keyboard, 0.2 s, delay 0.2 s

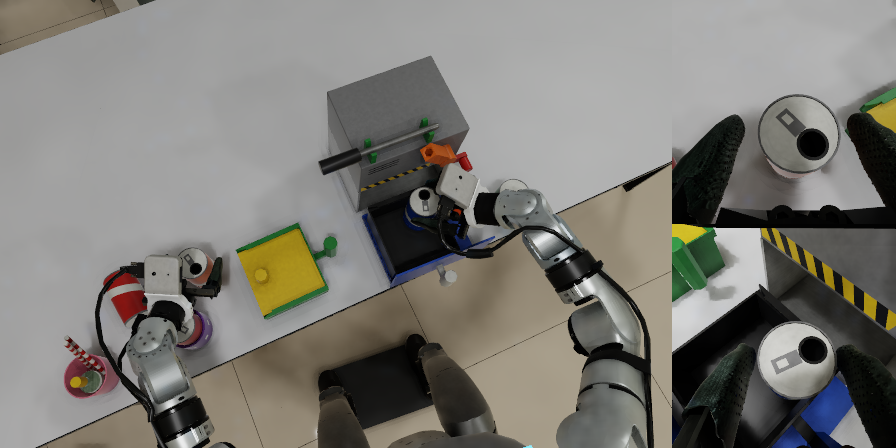R 147 776 275, -73 62 29, 38 1 93, 59. L -236 788 174, 5 59 81, 100 -1 -6, 74. Camera 869, 0 96 29, 100 0 0

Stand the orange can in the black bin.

R> x1 L> s1 x42
